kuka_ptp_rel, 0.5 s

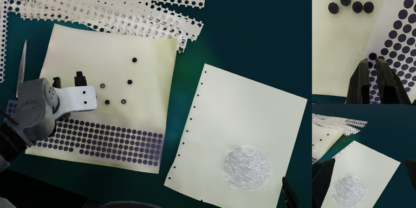R joints 22 -20 -68 -36 32 43 74, 166 -275 175, 88 40 -26, 40 -92 -6, 82. L joints -52 62 -53 -6 -1 53 -68, 266 187 14, 2 -10 -99, -97 -26 1, 8. Camera 103 -18 960, 21 2 -98, 8 -100 0

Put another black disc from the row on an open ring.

L: PTP_REL {A1 -6.13, A2 -6.15, A3 -0.77, A4 -1.80, A5 0.24, A6 14.77, A7 -1.65}
L: GRIP(0.0)
